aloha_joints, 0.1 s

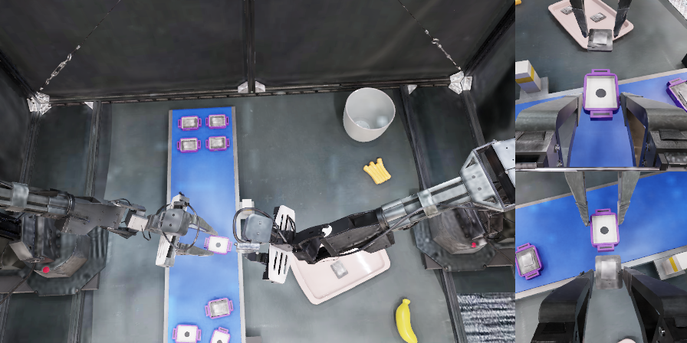R joints 12 8 24 -51 21 67, -37 29 120, 16 70 -70, 97 -24 -2, 28. L joints 7 -11 65 -140 24 154, -19 113 97, -19 -82 -54, -97 22 1, 37. Camera -238 21 1019, 39 -2 -92, -6 -100 0
[0.124, -0.183, 1.130, -2.450, 0.420, 2.688, 0.59, 0.210, 0.139, 0.422, -0.891, 0.375, 1.177, 0.44]

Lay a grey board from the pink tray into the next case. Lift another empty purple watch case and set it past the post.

[0.116, -0.180, 1.106, -2.439, 0.429, 2.681, 0.42, 0.209, 0.130, 0.410, -0.875, 0.370, 1.156, 0.36]
